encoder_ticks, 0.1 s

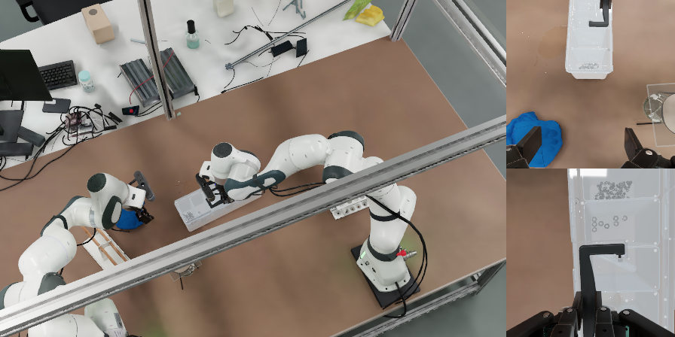R joints 40 27 9 -107 -2 134 -47, 426 -44 121, -2 3 -100, 100 10 -2, 17. L joints 87 30 -114 -141 15 140 47, 430 260 262, 4 -37 -93, -99 -11 0, 88. Camera -693 316 2366, 46 -20 -86, -40 -92 0
2508,2350,2148,835,2020,3576,1518,17,3038,2393,752,439,2219,3644,2583,88

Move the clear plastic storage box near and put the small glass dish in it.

2508,2349,2147,835,2021,3576,1518,32,3038,2393,752,439,2219,3644,2583,88
